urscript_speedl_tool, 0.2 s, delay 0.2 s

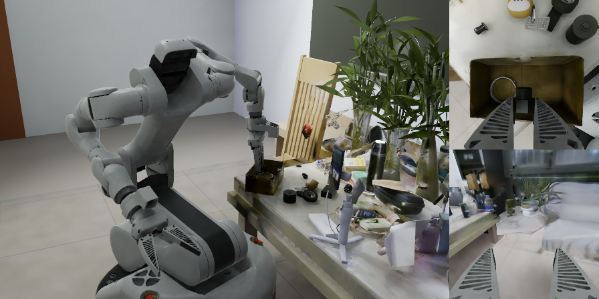R -120 672 997, 62 38 -69, -74 0 -67, 119. L 157 763 1869, 10 99 6, -32 9 -94, 39. Base. Camera 846, 0 34 94, 100 0 0

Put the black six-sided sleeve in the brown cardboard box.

speedl(in_tool([0.000, 0.000, 0.000, 0.00, 0.00, 0.00]), a=5) # right
rq_move(2) # right
speedl(in_tool([-0.018, 0.000, 0.049, 0.00, 0.01, -0.01]), a=5) # left
rq_move(184) # left
set_base([0.000, 0.000, 0.00])
